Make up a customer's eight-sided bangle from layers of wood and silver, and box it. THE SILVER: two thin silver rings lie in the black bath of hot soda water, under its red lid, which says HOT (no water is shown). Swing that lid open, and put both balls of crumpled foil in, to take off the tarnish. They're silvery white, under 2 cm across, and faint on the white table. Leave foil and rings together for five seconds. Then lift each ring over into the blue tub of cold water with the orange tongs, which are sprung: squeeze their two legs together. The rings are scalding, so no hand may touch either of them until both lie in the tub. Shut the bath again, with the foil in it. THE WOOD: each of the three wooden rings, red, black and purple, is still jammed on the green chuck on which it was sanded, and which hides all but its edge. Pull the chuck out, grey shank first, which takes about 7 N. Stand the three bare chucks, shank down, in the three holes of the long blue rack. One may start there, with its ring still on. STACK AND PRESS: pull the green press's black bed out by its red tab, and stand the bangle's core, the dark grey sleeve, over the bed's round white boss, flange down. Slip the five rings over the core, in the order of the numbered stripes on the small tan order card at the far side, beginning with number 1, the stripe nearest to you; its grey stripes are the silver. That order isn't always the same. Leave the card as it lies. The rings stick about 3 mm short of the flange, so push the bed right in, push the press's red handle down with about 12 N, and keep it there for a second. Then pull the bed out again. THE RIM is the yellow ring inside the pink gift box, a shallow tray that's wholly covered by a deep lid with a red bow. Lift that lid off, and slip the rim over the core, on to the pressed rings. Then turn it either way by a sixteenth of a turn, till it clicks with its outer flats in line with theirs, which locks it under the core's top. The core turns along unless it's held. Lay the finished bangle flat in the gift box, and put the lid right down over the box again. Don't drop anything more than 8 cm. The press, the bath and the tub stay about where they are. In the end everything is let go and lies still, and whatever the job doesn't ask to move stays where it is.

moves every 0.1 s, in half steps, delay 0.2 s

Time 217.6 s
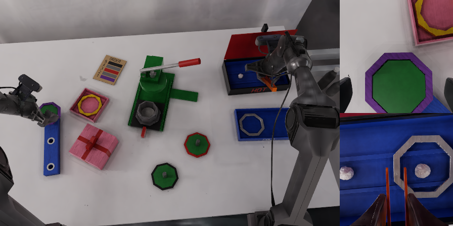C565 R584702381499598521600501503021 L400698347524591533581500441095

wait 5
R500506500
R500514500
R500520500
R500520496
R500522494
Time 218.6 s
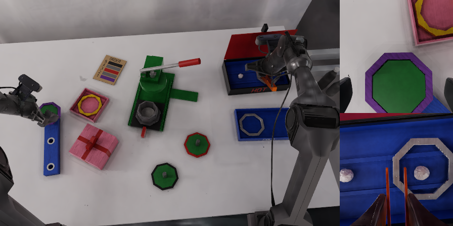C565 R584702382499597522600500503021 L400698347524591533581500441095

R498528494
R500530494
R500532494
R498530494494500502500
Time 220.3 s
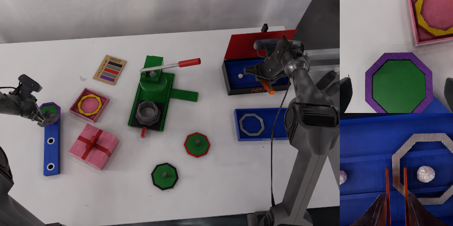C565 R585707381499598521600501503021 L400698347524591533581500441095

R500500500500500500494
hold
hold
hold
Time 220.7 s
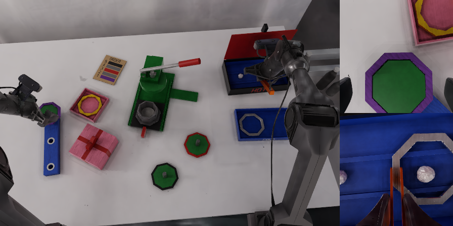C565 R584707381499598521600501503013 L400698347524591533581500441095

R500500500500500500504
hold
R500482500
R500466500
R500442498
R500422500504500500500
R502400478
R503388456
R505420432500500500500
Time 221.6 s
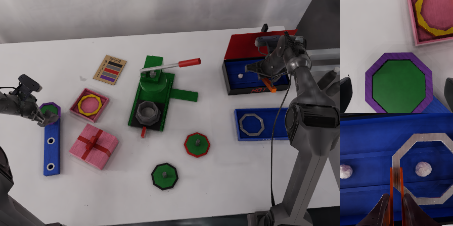C565 R584701380499598520600501503013 L400698347524591533581500441095

R506460414496498500500
R509490408494498500500
R506494440
R508492446
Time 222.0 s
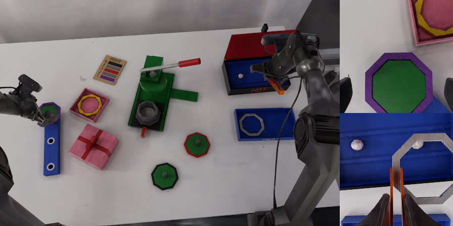C565 R584690369499598519600501504013 L400698347524591533581500441095

R508494440504500500500
R510498425
R508494450
R506494450
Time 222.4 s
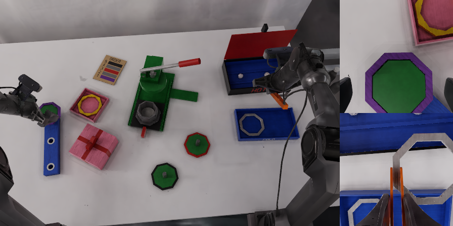C565 R585691359499599517600501504013 L400698347524591533581500441095

R506496440
R508500424
R506498448
R505510456506502500500
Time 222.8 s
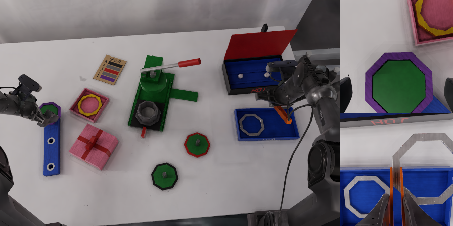C565 R586693346498599516600501504013 L400698347524591533581500441095

R506524452508502501500
R506534446508502499500
R505522462508502499500
R505522486508502499500
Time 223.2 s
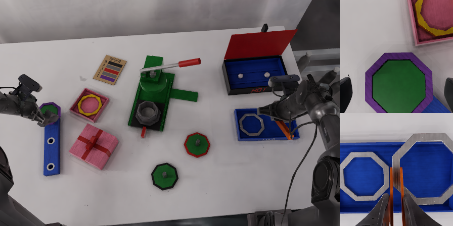C565 R586696336498599517600501504013 L400698347524591533581500441095

R506526500506500500500
R504530504
R504530502
R502528502
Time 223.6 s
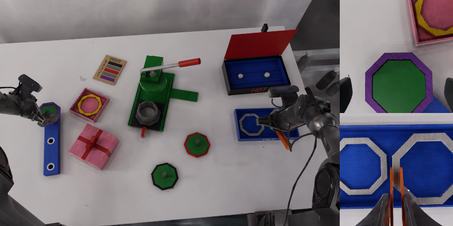C565 R586701332499598520600500504013 L400698347524591533581500441095

R504522502
R504520502
R502518500
R502518500
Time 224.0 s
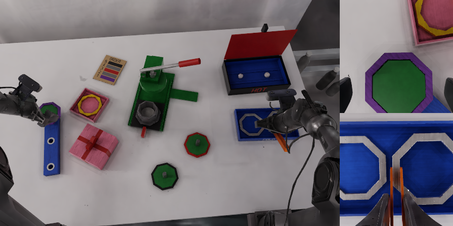C565 R586705332499598520600500504013 L400698347524591533581500441095

R502518500
R502514502
R502508502
R502504502
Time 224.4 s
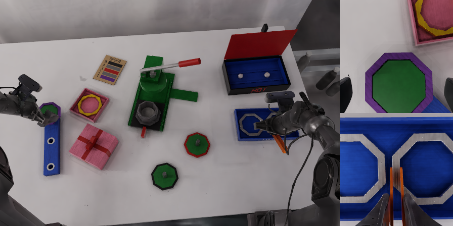C565 R586708332499598520600501504013 L400698347524591533581500441095

hold
hold
hold
hold
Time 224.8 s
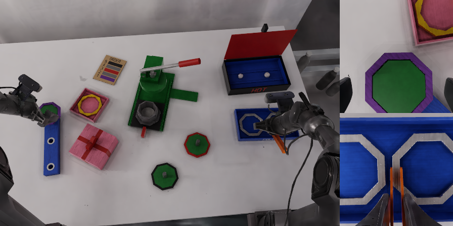C565 R586709332499598520600501504013 L400698347524591533581500441095

hold
hold
R502500500500500498514
R500500500500500498506
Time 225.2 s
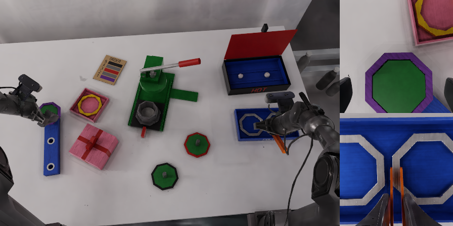C565 R587709332498598520600501504013 L400698347524591533581500441095

hold
hold
hold
hold
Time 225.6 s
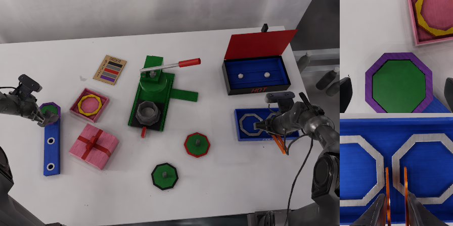C565 R587709332499598521600501503021 L400698347524591533581500441095

hold
hold
hold
R485474509506496496500
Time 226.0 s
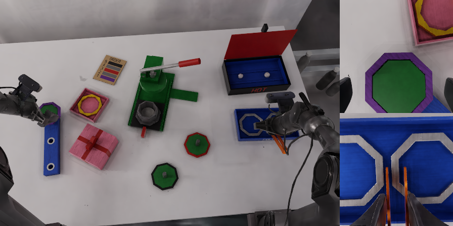C565 R587709332499598520600500503021 L400698347524591533581500441095

R469450518512490495500
R466442522515490493500
R452458530521486494500
R441476540525484492500
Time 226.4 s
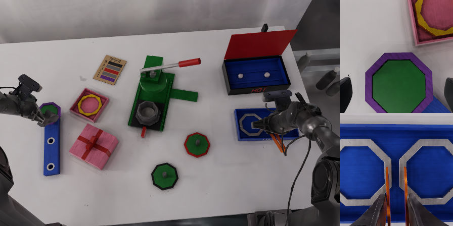C565 R584706334500597524600498506021 L400698347524591533581500441095

R439486544527482492500
R436492545528484496500
R432496547530484500500
R430500547530484502500
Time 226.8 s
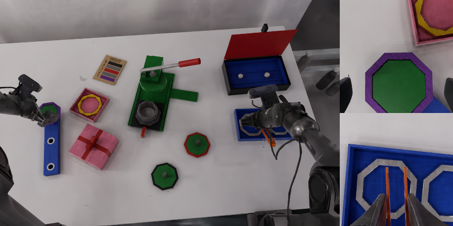C565 R574703339501594535599493516021 L400698347524591533581500441095

R426504549528484506500
R424506548527484508500
R422504548527484510500
R447502534519490507500
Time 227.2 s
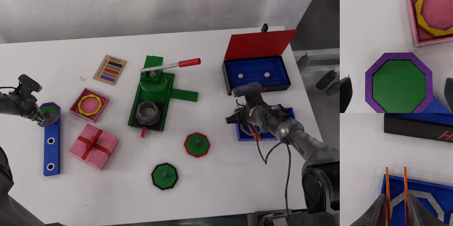C565 R562703347496587549597491524021 L400698347524591533581500441095

R445502534519490511500 L500508500
R439506538519490513500 L500518500500498500500
R433506541521490516500 L500524498
R445500536519492513500 L502522498
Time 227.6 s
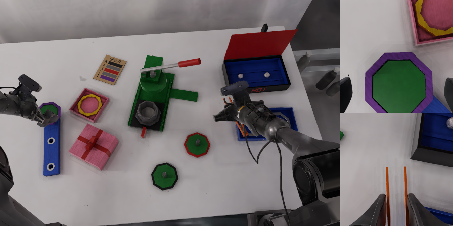C565 R552705352488580558595493530021 L400699347524591533581500441095

R459506533517496511500 L502520496
R470512530513498509500 L502516498
R476516526511498509500 L502516498
R480512523510498507500 L504514496500498498500
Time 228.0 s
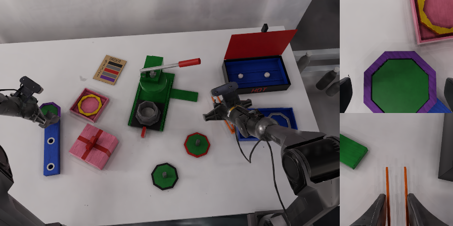C565 R544708356480575563594497534021 L400701347524591534581500442095

R482508521508498507500 L504514496
R485504519508498507500 L502512496
R485504519508498507500 L502510498
R485502519508498505500 L502510498
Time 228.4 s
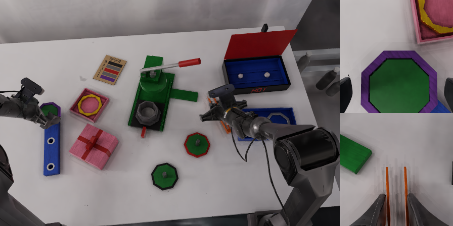C565 R541712358477572565594499535021 L400702346524591534582500442095

R485502519508498505500 L502510496
R487500517508498505500 L502510496
R491494515506500502500 L502510496
R493494514 L502508496
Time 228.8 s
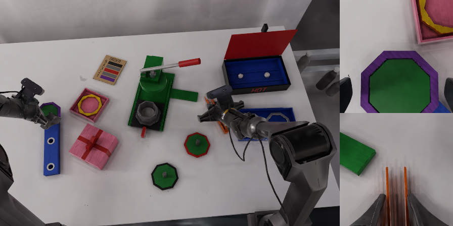C565 R539714359474571566593500536021 L400703347524591534582500442095

R495494512 L502508496
R499494510 L502506498
R499494510
R499494510
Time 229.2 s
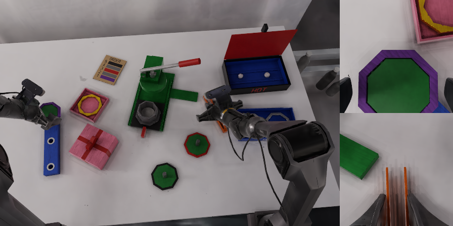C565 R538714360473570567593500537021 L400704346524591534582500442095

R501494508
R502498504
hold
hold
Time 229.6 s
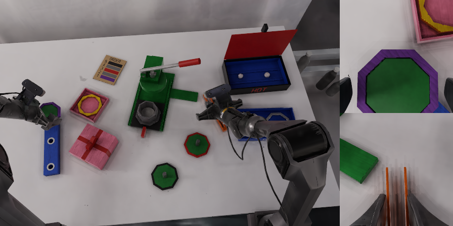C565 R538714361473569567593500537021 L400704346524591534582500443095

R500500500500500500522
R500500500500500500522
R500500500500500500511
hold
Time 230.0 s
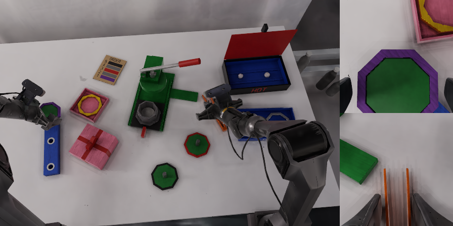C565 R538713361473569567593500536036 L400704346524591534582500443095

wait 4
R500470500500500502500
R502440500498500504500
R500430500
R511420511502504500500
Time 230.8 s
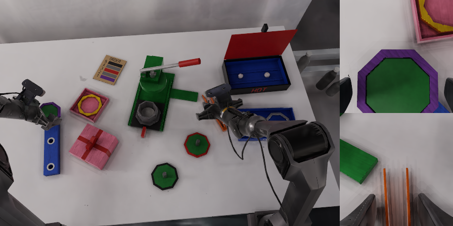C565 R538712361473570567593501536041 L400704346524591534582500443095

R523418516504508494500
R529424518505508492500
R538428527507512490495
R547432536505516490495
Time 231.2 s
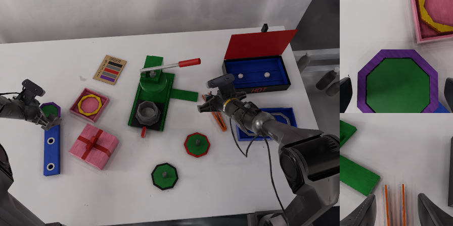C565 R539700362475569568594500535041 L400704346524591534582500443095

R553432542505520490500
R544446531505516492500
R546448532505516492500 L498500500500500500474
R551444536504516494500 L498500500500500500474
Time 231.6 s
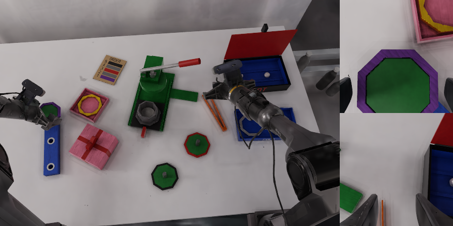C565 R545690368483569571596495527037 L400704346524591534582500443095

R557436542502518494500 L500500500500500500486
R559434545500518496500 L500500500500500500489
R559438545498516500500 L500500500500500500489
R559444543498516500500 L500500500500500500489
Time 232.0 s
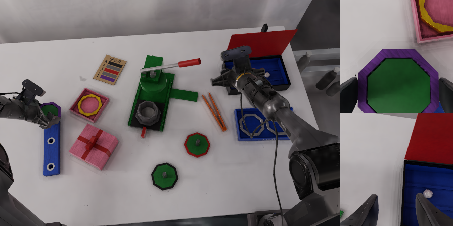C565 R552681375492568573598491519037 L400704346524591534582500443081

R559450543496512502500
R557452542496512504500
R557450542496510504500
R555450542498506506500
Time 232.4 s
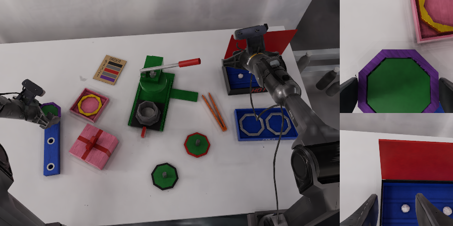C565 R561671383498568573599492511037 L400704346524591534582500443081

R555450542498504506500
R555450542498502506500
R554462550499500508500 L500494500
R554476558501498508500 L500488500
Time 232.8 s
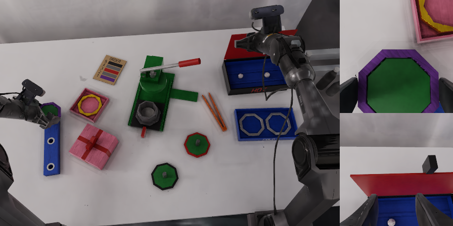C565 R569662392498568573600495507037 L400704346524591534582500443081

R550488556502496506500 L500484502
R533516547 L498476502
R517540539 L498470504
R506548533500500502500 L498464502
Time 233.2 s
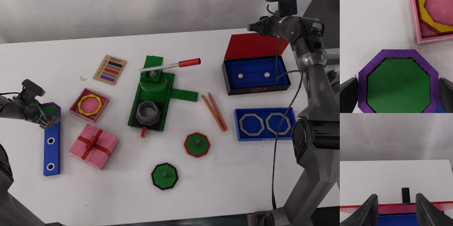C565 R577658401494567574600499508037 L400704346525591534582499443081

R504546528 L496458504
R504522520 L496454504
R505502512506500500500 L496452504
R504494506 L504452500502496498490
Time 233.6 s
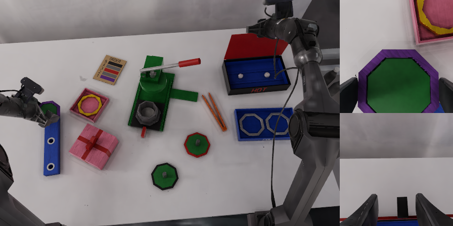C565 R578667406493569572600501509037 L400702346525591533582498442081

R506494504 L512454499502490494490
R506494502 L535448491501480484490
R508494503 L557442484500470476490
R508496503 L549454486500476478490
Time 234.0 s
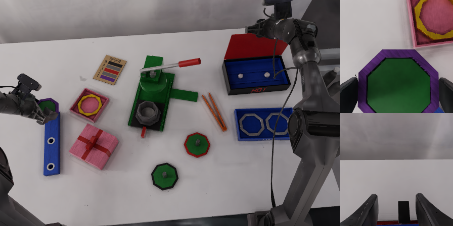C565 R578667407492568573600501510037 L401697347526590534583497445081

R506498500502502500470 L557456486498476476490
R504498500502502500470 L567454483496472472490
R500500498500500500484 L580448478495468465490
L586444476495466462490
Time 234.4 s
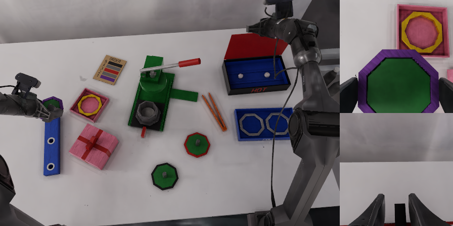C565 R579667407493567574600500509017 L409691344531588537590486458081

R496500498 L559458484498476472490
L559458484496478472490
L568456481494476469490
L555460484496480476490
